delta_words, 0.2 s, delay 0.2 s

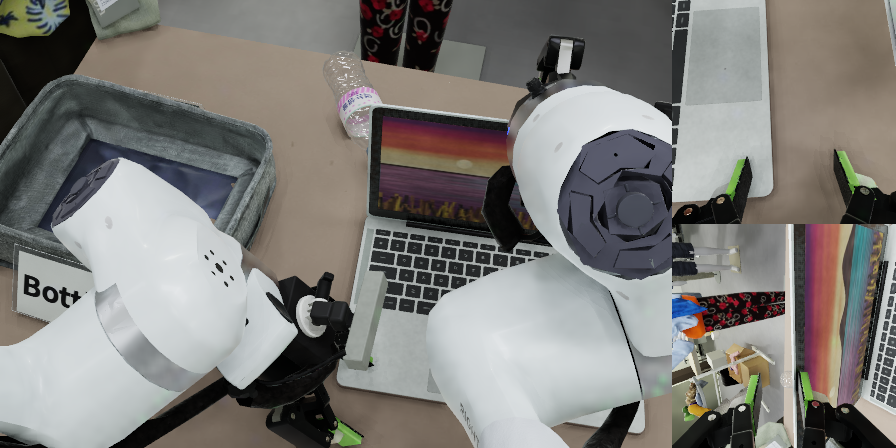R 181 519 492, 13 62 77, -11 78 -61, 38. L 21 730 309, 61 78 -13, -16 -4 -99, 77. Camera 747, 0 81 58, 100 0 0

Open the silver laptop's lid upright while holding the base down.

R right 2 down 1 away 12 tipaway 0 close 1 L left 1 down 6 near 1 tipleft 1 close 1
